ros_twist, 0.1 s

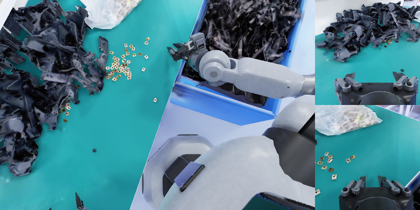R 441 -341 28, 70 -14 -70, -28 -96 -9, 29. L 294 324 133, 77 -23 -59, -27 -96 2, 90. Camera 182 10 906, 14 -15 -98, -72 -69 0

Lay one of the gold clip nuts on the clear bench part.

right_twist: {linear: {x: 0.027, y: 0.201, z: 0.004}, angular: {x: -0.11, y: 0.01, z: 0.11}}
right_gripper: {position: 0.028}
left_twist: {linear: {x: 0.000, y: 0.000, z: 0.000}, angular: {x: 0.00, y: 0.00, z: 0.00}}
left_gripper: {position: 0.090}
